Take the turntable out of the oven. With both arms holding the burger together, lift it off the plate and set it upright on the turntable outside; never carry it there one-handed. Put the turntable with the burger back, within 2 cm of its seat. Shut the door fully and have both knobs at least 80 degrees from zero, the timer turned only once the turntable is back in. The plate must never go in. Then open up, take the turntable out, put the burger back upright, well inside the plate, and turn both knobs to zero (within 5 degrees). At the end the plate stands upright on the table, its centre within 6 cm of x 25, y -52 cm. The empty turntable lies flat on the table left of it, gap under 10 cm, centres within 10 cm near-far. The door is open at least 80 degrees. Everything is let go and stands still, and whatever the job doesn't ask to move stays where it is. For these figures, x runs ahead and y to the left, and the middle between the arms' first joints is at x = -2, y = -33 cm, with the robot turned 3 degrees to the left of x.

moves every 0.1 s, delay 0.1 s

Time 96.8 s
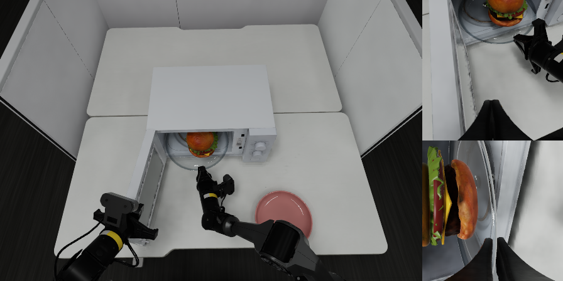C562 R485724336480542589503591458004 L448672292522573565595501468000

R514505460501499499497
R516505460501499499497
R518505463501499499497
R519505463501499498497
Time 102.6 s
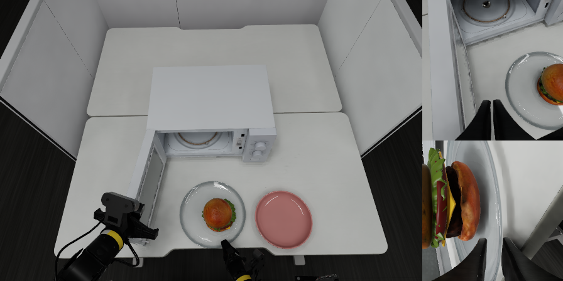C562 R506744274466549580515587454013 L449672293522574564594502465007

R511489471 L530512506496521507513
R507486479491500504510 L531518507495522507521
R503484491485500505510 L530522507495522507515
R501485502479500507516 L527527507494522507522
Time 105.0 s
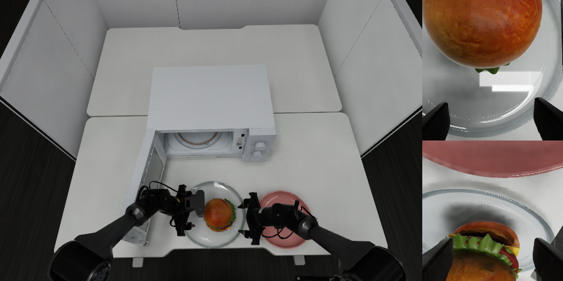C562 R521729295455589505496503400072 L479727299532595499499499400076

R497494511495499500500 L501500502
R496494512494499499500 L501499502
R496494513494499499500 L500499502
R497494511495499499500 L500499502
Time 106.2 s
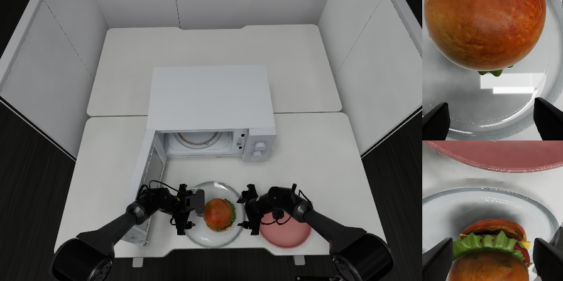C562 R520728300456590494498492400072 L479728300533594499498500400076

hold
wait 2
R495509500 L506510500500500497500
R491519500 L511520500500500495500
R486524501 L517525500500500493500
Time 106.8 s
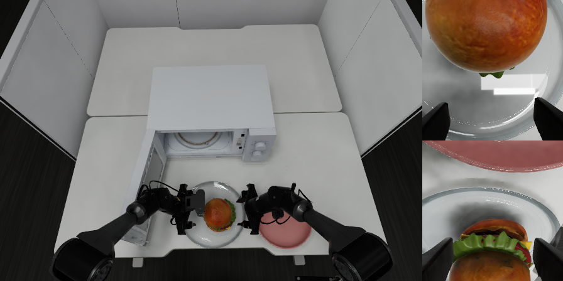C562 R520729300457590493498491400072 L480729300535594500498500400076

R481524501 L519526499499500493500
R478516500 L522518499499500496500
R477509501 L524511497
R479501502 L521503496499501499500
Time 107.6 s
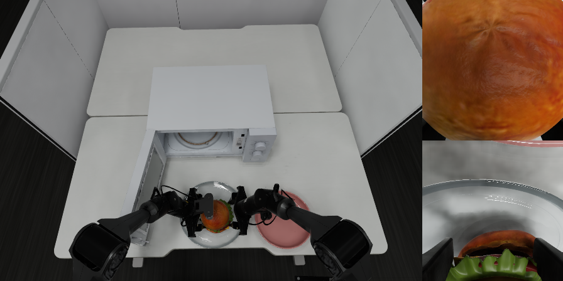C562 R512737301457590493497491400072 L488737299540592499498500400076

R487485499503499504500 L515485503502501496500
R487478499503499504500 L514477503502501496500
R487470499503499504500 L514470503502501496500
R487463498502499504500 L514463502502500497500
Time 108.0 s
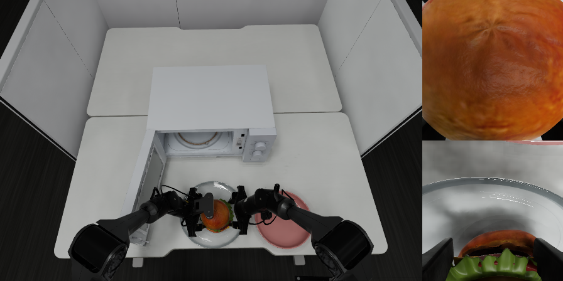C562 R512735301457590494497492400072 L488735300541591500499500400076

R487461496501499504500 L513461501501500497500
R487462495501499504500 L513462500501501497500
R486463495501499504500 L513464500501501497500
R486472494501499504500 L513473500501501497500
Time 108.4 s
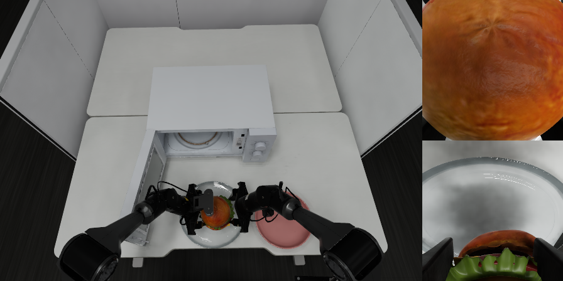C562 R512727302457590495497493400072 L489727300541591501499501400076

R486480495501499504500 L513481500501501497500
R486486495501499505500 L513487500501501497500
R486488496502499505500 L513489500501501497500
R486488497502499505500 L513489500502501497500
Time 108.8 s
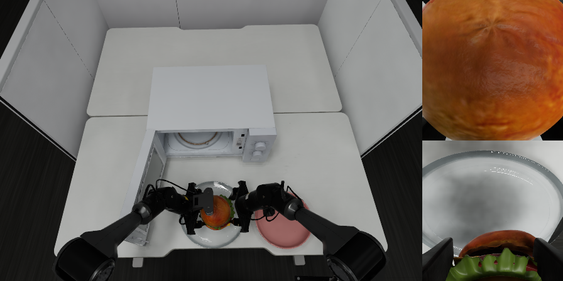C562 R512724301457590494496492400072 L489724300541591500499500400076

R486488497502499505500 L513489501502501497500
R486488496502499505500 L513489501502501497500
R486488497502499505500 L513489501502501497500
R501489496502499504500 L527491500501501497500
R515490495502499504500 L541493499
R527491495501499504500 L553493499
R531492495501499504500 L557494499501500497500
R525492496501498504500 L551493500502500497500
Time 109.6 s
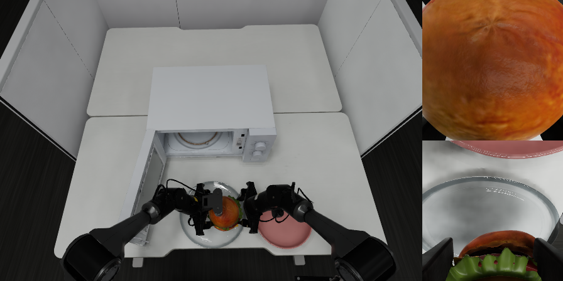C562 R521724300458591494496492400072 L498724299541591499498500400076

R525492496502498504500 L551492500502499497500
R527493495502498505500 L553492501503499497500
R525493495501498505500 L551491501503500497500
R526494494501498504500 L552491500503500497500
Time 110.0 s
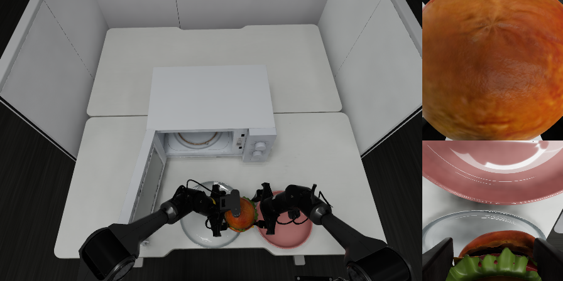C562 R534724299458591494496492400072 L510724298541591499498499400076

R527494493500498504500 L554491500503500496500
R524494492500498504500 L551491499503500496500
R525494491499498504500 L553490498502499496500
R527495491499498504500 L555489498502499495500
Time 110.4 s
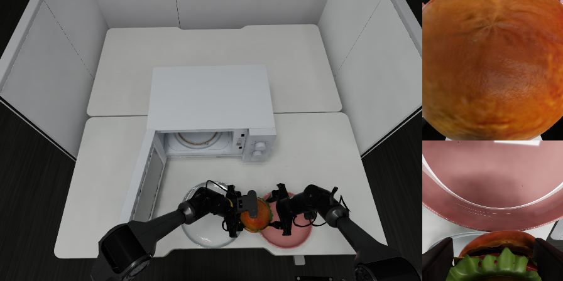C562 R546724299458591495496493400072 L523724297541591499498500400076

R524495490498498504500 L553490498502499495500
R525495489498497504500 L554489497502499495500
R526496489498497504500 L556489496502500495500
R523496488498497505500 L553488496502500495500
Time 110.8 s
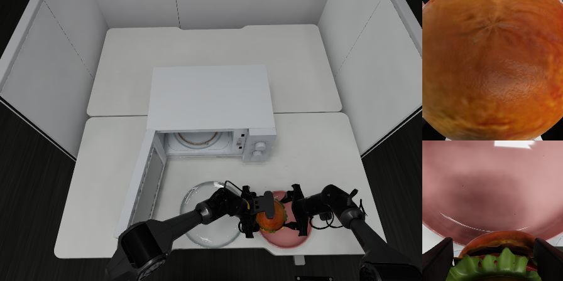C562 R559725298458591496496493400072 L535724297541591499498500400076

R519504487497497505500 L549495496502499495500
R514510487496497505500 L545500495502499495500
R507512486495497506500 L539501496502499495500
R498515487495497506500 L529504497502499495500
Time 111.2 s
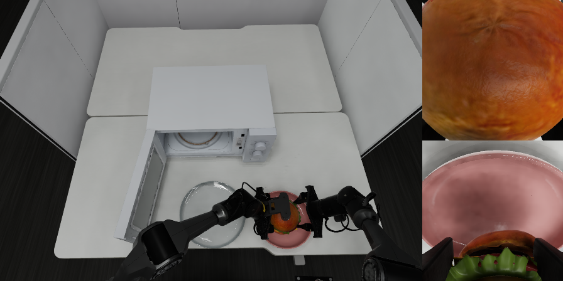C562 R570726297458591496496494400073 L546727296541591499498500400076

R490516488496497506500 L522505498503500495500
R487516489496498505500 L519504500504500495500
R486513490497498505500 L518501501504499494500
R486510490497498505500 L518498502504499493500
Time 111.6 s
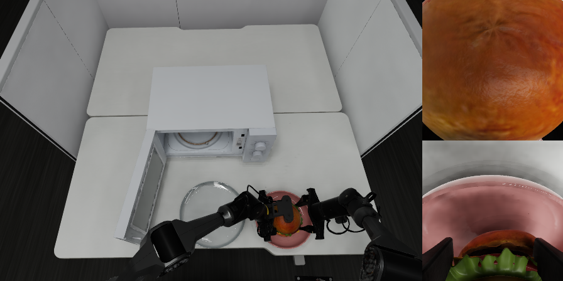C562 R572732296458591494497492400073 L548732295540592498498498400076

R485508489497498506500 L518496501504500493500
R486508489496498506500 L518496501504500493500
R485508489496498505500 L518496502504500493500
R485508489496498505500 L517496502504499493500
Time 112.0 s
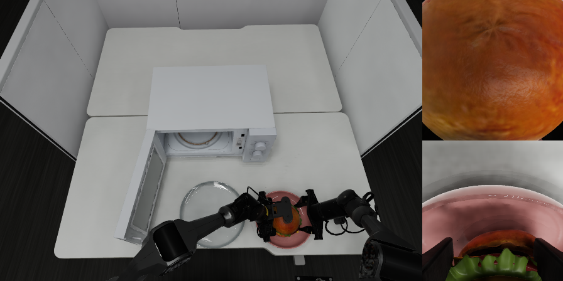C562 R572735296458591494497493400073 L549735295540592498498499400076

R485506489496499505500 L517494502504500494500
R484503488496499506500 L517491502504500494500
R484501488496499506500 L517489501504500494500
R485500489496498505500 L517487502504500493500
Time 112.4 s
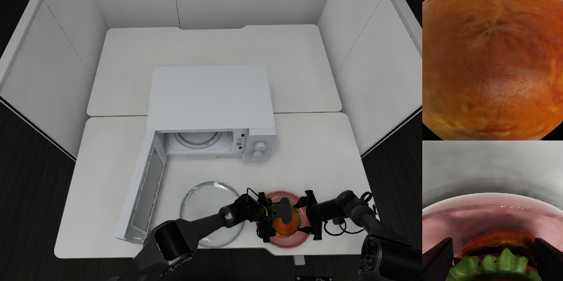C562 R572737296458591494497493400073 L549738295540592498499498400076

R485499489496498505500 L517487502504500493500
R485499489496498505500 L517487502504500494500
R485499489496498505500 L517487502504499494500
R485499489496498505500 L517487502504499494500
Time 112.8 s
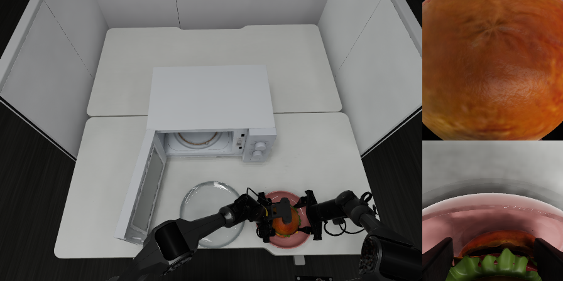C562 R572737296458591494497493400073 L549738295540592498498498400076

R485499489496499505500 L517487502504499494500
R494493491497499504513 L507485502503500496510
R503487494498499503513 L496483501502500497510
R513476495499499502511 L485475501502500498510
R526469500501500500505 L474469500501500500505
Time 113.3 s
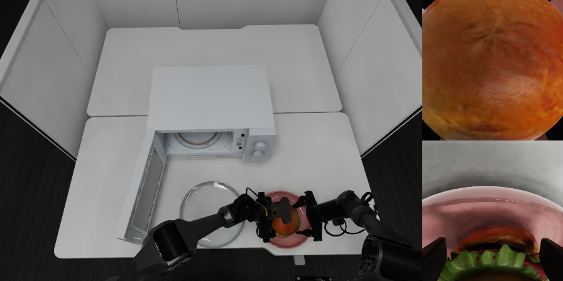C562 R572735295455589492498490401086 L548736295541591499499499400086

R524472509506499496500 L468467500501496500500
R516478515510497495500 L464468499500492501500
R508484520512497494500 L463470497500490501500
R503487524514496494492 L463472499501488500500
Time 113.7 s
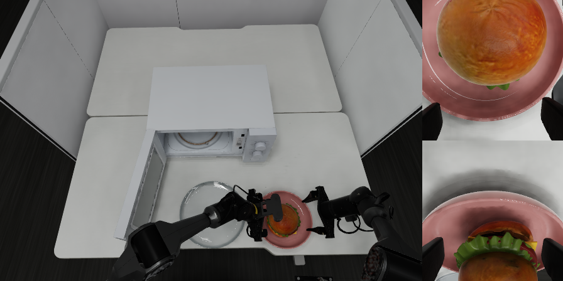C562 R579727297458591497499496400089 L538725295541591501503499400089

R500489527516496493492 L463473500502486499500
R498490529517495492495 L463473501502485498500
R496490531518495492494 L463473500502485498500
R494489532518496492495 L462473500502485497500
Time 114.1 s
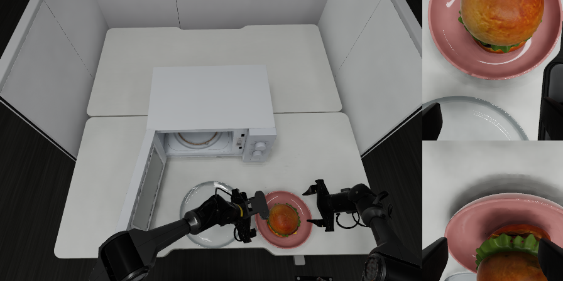C562 R579725304465594507504509400081 L526717294541591507518500402089

R493488533519496493500 L462474499502485497500
R491487533519497493495 L461475499503485497500
R489487533519497494495 L461476499503485496500
R488487532519497494500 L461477499503485496500
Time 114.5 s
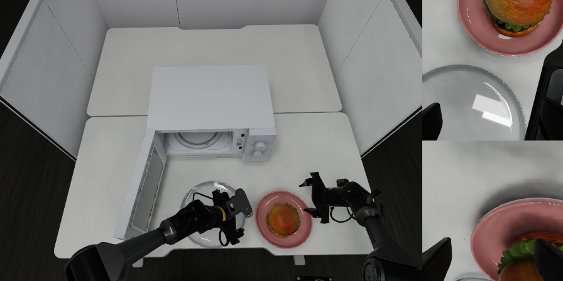C562 R576723312472594520510524403074 L513709293542590515534500406089

R485488531519497494494 L461478499503485495500
R483488530519496494494 L460479498504485495500
R482489528519497494500 L460480497504485495500
R477489528520496493493 L463481498504486495500
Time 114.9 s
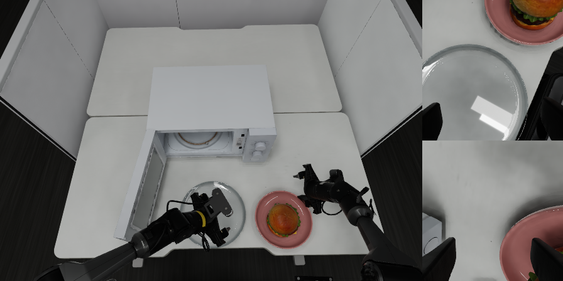C562 R572721321477591536517540410068 L500702292543587524549500413089

R472490530522496492494 L467483498504487495500
R479492522517497494500 L478488500503491497500
R476495520517497494494 L488493501502495498500
R470497519519496493494 L496497502
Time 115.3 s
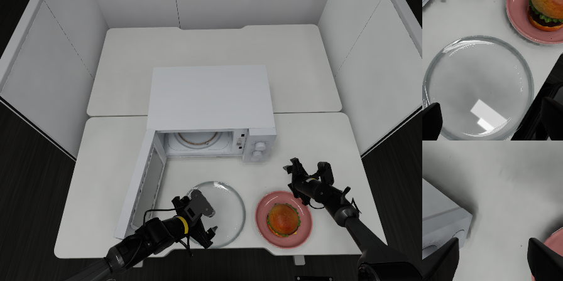C562 R564718329482583552525555420061 L490697292543584532560500420089

R476499514515497494500 L498499501
R475499513517498492500 L499498501
R472499512519498491500 L499498501
R468500511522498488500 L499498501
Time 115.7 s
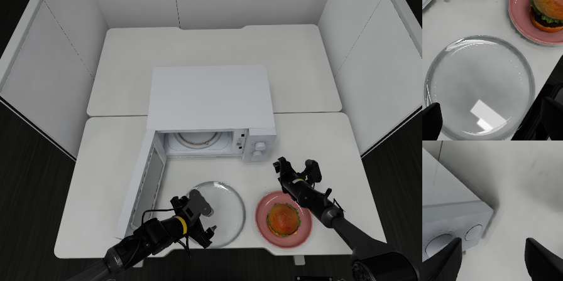C562 R554719333485575564532565432057 L490697292543584532560500420089

R471500509522498487500
R483499506517499490500
R487497505517501490500
R488496504517502490500
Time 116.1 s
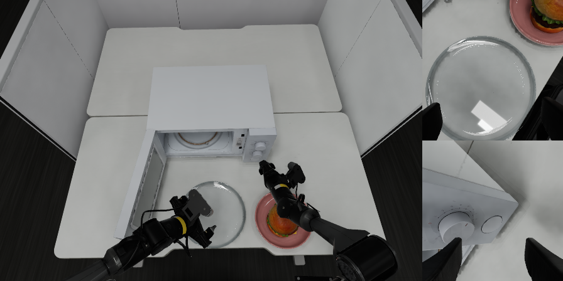C562 R544721336490563577543573447057 L490697292543584533561500420089

R490496504516502490500
R493495504515502491500
R496493505515502491500
R496493505514503492500
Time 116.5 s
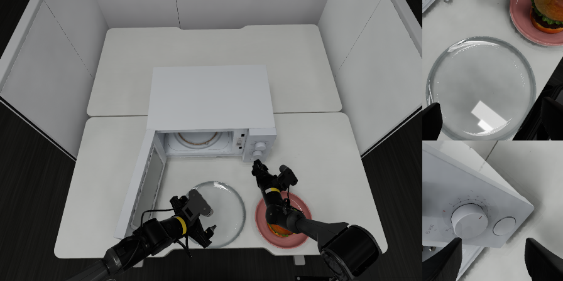C562 R540721338496551586550576457057 L490696292543584533561500420089

R498493504512503493500
R498491505512503494500
R498489506513503494500
R498487507514504495500
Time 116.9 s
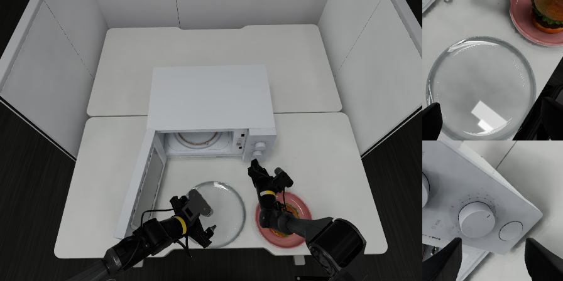C562 R538722339501542591554576464057 L490696292543584533561500420089

R499489505511503496500
R501491503508502497500
R502492502505501498500
R502493501503501499500
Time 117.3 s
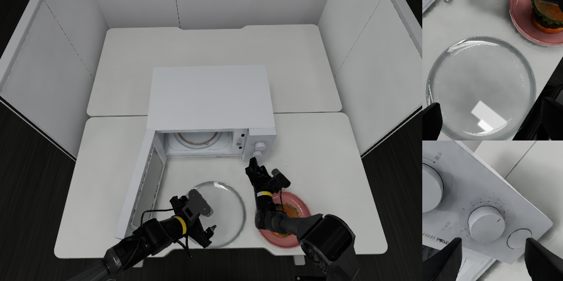C562 R537721340504534594556577470057 L490696292543584533561500420089

R502494501503501499500
R502494501503501499500
R501494501503501499500
R501496500
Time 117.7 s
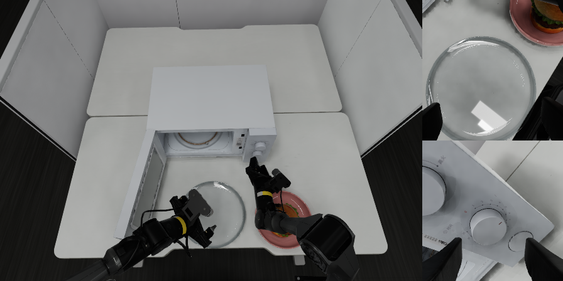C562 R537720340505533594556577471057 L490696292543584533561500420089

R500498500
hold
hold
hold
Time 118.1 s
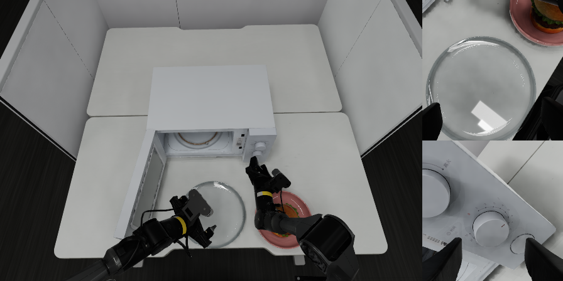C562 R537719340505531595557577471057 L490696292543584533561500420089

R500501506
R500503511501500500500
R500504514502500500500
R501504511
R501502509
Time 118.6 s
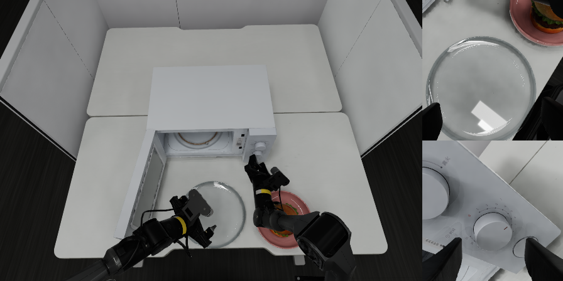C562 R537720343505530595557577472057 L490696292543584533561500420089

R501501509
R500502510502500501500
R500503510
R500503510
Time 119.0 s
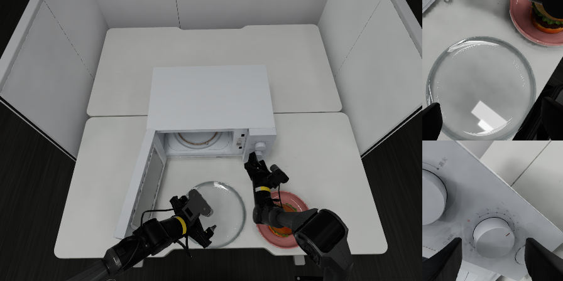C562 R537720346505529596557578473057 L490696292543584533561500420089

R501502508
R502501505
R501501503
R501501502500499500478
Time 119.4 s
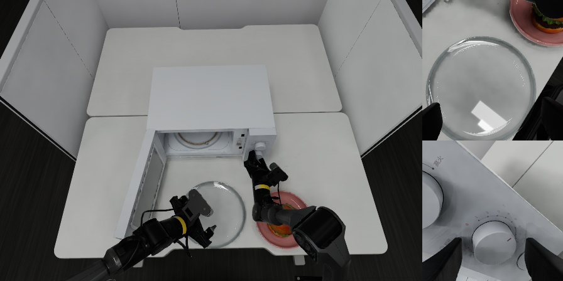C562 R537721348506528596557578474057 L490696292543584533561500420089

R501501501500499500478
R501501501500500500488
hold
hold
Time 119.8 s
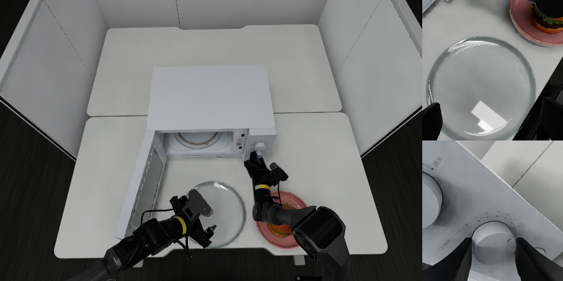C562 R537721348505528596557578474039 L490696292543584533561500420089

hold
R501501501501495478506
R501501501502490456500
R501501501503487438500
R501500501503485431500
R500500501503485429500
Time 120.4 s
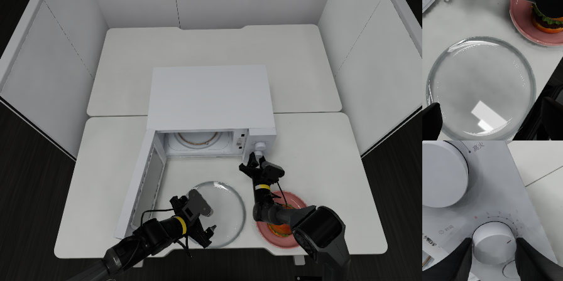C562 R538722348507526596587546482039 L490696292543584533561500420089

R500500500503484428500
R499500500503484429500
R499500500503484429500
R499500499503484429500
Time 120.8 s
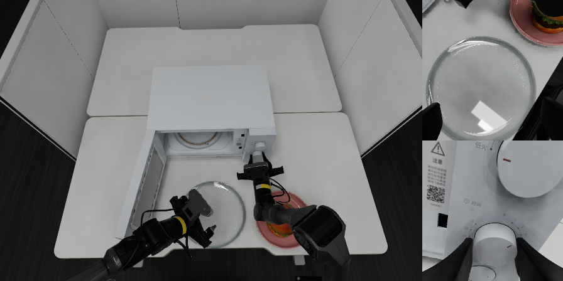C562 R539722348506521598596471500038 L490696292543584533561500420089

R498500499503484429500
R498500499502488451500
R498501499501493473500
R497501499500496489500
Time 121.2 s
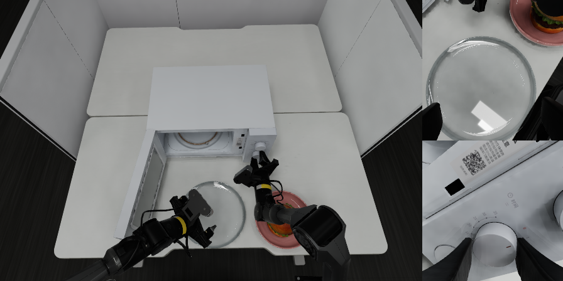C562 R540721348504518598559420512039 L490696292543584533561500420089

R497501499500497492500
R497501499500497492500
R497501499500497492500
R497501499500497493500
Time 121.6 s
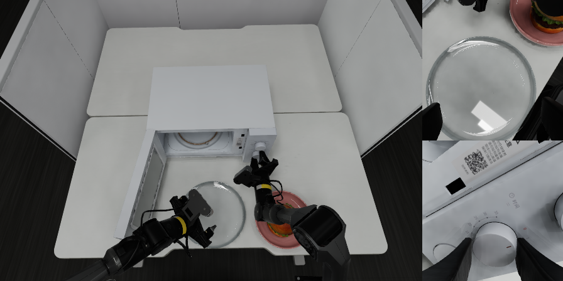C562 R540721348504517598558419512039 L490696292543584533561500420089

R497501499500497493500
R497501499499497495500
R497501499499498497500
R497501499499498497500
